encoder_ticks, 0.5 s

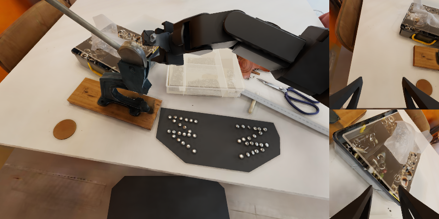R joints -62 24 69 -94 -26 32 34, 590 58 84, 38 71 -59, 78 9 62, 41. L joints -31 -57 54 123 77 -3 -72, 410 450 179, 73 -13 -67, -17 -99 1, 64. Torso joints 140. Base. Camera 218 23 383, 50 0 -87, 0 -100 0
1339,2322,2837,982,1752,2409,2437,41,1694,1395,2663,3450,2919,2017,1232,64,140,0,0,2048

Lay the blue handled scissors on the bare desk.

1335,2364,2820,938,1672,2413,2505,43,1694,1395,2663,3450,2919,2017,1232,64,140,0,0,2048
